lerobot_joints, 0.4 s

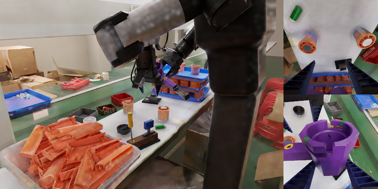R joints -57 -82 79 -132 -32 25 -71, 349 -106 172, 42 60 -68, 91 -32 28, 68. L joints -56 45 -57 -115 63 78 -84, 312 30 127, 6 -24 -97, 99 14 3, 77. Camera -192 761 439, 57 -75 -34, -80 -60 -1
{"right_j1.pos": -57.0, "right_j2.pos": -81.8, "right_j3.pos": 78.7, "right_j4.pos": -132.1, "right_j5.pos": -32.1, "right_j6.pos": 25.5, "right_j7.pos": -71.4, "right_grip.pos": 66, "left_j1.pos": -56.0, "left_j2.pos": 45.3, "left_j3.pos": -57.2, "left_j4.pos": -115.1, "left_j5.pos": 62.7, "left_j6.pos": 77.8, "left_j7.pos": -84.3, "left_grip.pos": 75}

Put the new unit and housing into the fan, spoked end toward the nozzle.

{"right_j1.pos": -57.0, "right_j2.pos": -81.8, "right_j3.pos": 78.7, "right_j4.pos": -132.1, "right_j5.pos": -32.1, "right_j6.pos": 25.5, "right_j7.pos": -71.4, "right_grip.pos": 26, "left_j1.pos": -57.9, "left_j2.pos": 40.2, "left_j3.pos": -52.2, "left_j4.pos": -97.2, "left_j5.pos": 60.8, "left_j6.pos": 78.7, "left_j7.pos": -93.2, "left_grip.pos": 76}
